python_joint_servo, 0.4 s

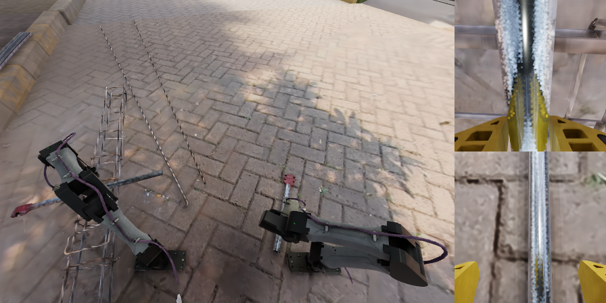R joints 66 65 34 -54 36 84, 158 -196 66, 57 -18 -80, -34 -94 -3, 70. L joints 50 122 116 -88 -4 -61, 243 617 136, -9 -1 -100, 93 35 -9, 25. Camera -114 43 853, 63 0 -78, 1 -100 0
right.servo_j([1.146, 1.135, 0.601, -0.946, 0.631, 1.472])
right.gripper.move(0.070)
left.servo_j([0.874, 2.122, 2.021, -1.539, -0.065, -1.059])
left.gripper.move(0.025)

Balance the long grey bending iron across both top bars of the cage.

right.servo_j([1.145, 1.140, 0.588, -0.957, 0.669, 1.463])
right.gripper.move(0.069)
left.servo_j([0.878, 2.119, 2.016, -1.531, -0.070, -1.056])
left.gripper.move(0.000)
